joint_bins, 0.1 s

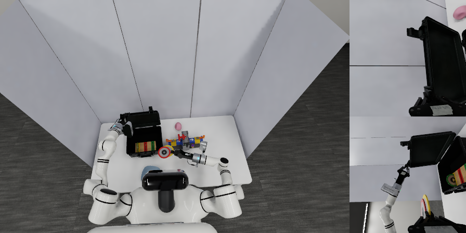R joints 12 115 -88 -51 117 80 -28, 336 -27 283, 29 96 0, 1 0 -100, 3. L joints -29 -101 82 83 147 42 -94, 598 286 336, 89 -13 -43, -44 -4 -90, 11. Camera -125 -44 1376, 56 -1 -83, -4 -100 -2

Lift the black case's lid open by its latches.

128 128 128 128 128 128 128 0 123 131 128 119 123 126 131 0
